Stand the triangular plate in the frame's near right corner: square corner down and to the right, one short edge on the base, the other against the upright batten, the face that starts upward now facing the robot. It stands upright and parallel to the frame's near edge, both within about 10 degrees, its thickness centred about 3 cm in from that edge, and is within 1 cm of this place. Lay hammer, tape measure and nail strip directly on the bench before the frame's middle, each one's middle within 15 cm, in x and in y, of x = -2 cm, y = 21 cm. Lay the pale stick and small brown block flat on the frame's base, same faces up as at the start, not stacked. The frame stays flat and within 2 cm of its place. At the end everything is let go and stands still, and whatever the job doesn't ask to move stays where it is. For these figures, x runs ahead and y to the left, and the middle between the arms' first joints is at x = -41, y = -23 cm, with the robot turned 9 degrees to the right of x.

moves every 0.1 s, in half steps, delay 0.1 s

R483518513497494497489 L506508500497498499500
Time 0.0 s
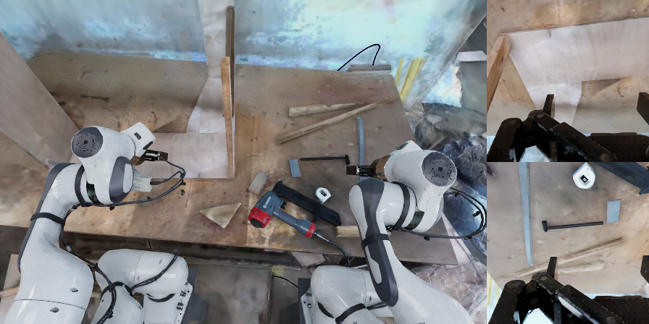C557 R606682357504587549400500507088e577642209 L427684373505588548400500510088e424641223

R467536525496488495489 L511514502494494496500
R458546537493478492492 L529536504488486492500
R461540534489470489500 L543550507482482487500
R466532530487466488500 L550558507481480488500
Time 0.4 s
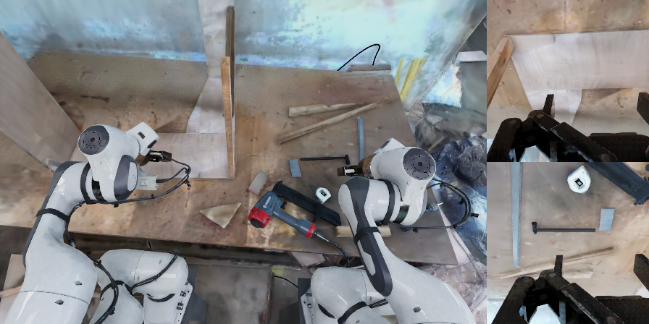C557 R599689361502589545400506494077e581637213 L431690373506590542400506502088e424639226

R468528529489466487500 L547552506482478487500
R471530530489464487500 L546550502483476489500
R471530530488464490500 L548552501483478489500
R470528533488466492500 L548556503481476490500
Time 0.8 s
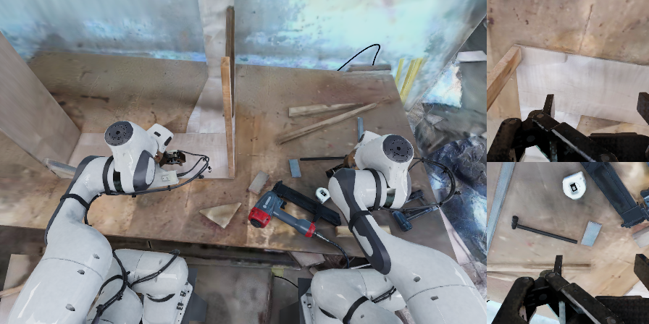C557 R592696367500593537407513467077e587629223 L440701374508595531402514484088e426631234

R470526533488464492500 L548556503481476490500
R468528529490464491500 L548552501482474492500
R471530530489464493500 L547550499482474492500
R471530530489464493500 L548552497483472494500
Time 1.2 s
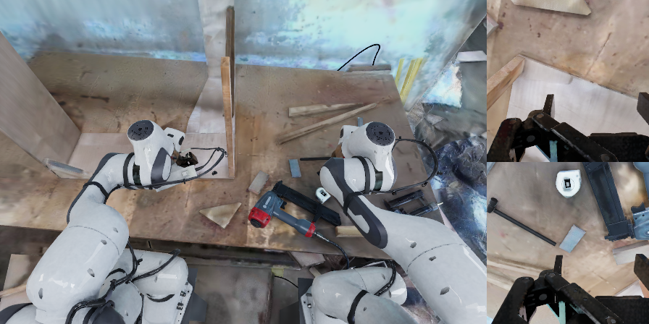C557 R585702373497596529420515442077e591622236 L450713373510598519408517464088e429624245

R471530530490464495500 L548554497483472494500
R468532529490462495500 L547554495483472496500
R469532527490462497500 L547552495483470496500
R468532527490464497500 L547552495484468497500
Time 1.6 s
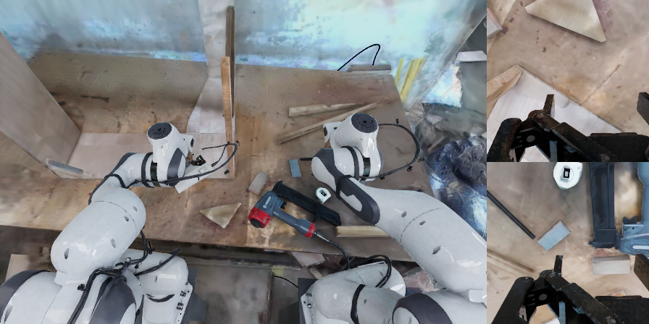C557 R579709378495598520440513421077e594617249 L459725372512599508419514443088e432619256

R469532527491464499500 L549554494484468497500
R469534527491462499500 L547554493484466497500
R469534527489462500500 L546552491485464499500
R469534525490462502500 L545550489485464501500
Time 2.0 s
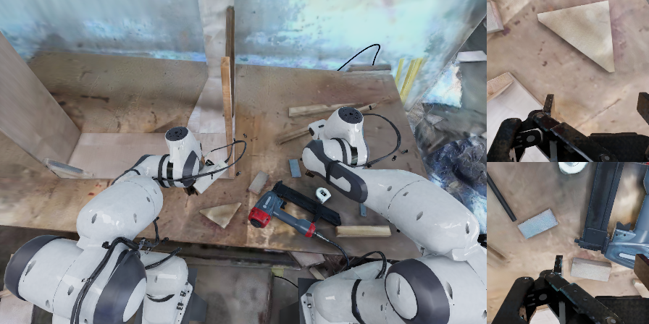C557 R572717383492599511465508407077e593615263 L469736370513599499437507423088e436616267

R469534525490462502500 L543548490486464503500
R470536522493462503500 L540546491486464503500
R467536521493462503500 L538544492489464504500
R469538520491462505500 L537540490491464505500
